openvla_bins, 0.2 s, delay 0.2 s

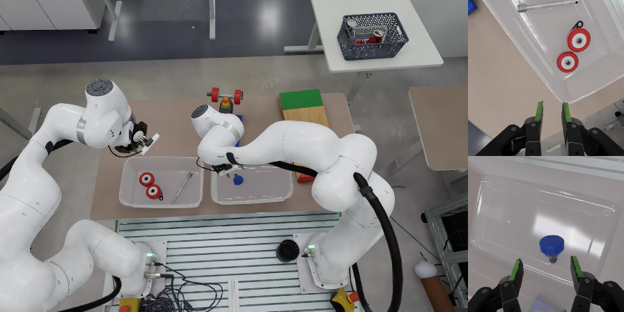R 6 64 1183, 35 63 70, -90 44 6, 64. L -357 -33 1056, -1 43 90, -59 73 -36, 27. Camera 1179, 1 -43 -90

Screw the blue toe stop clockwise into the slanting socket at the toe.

128 132 131 125 128 126 186 128 128 128 128 128 128 79
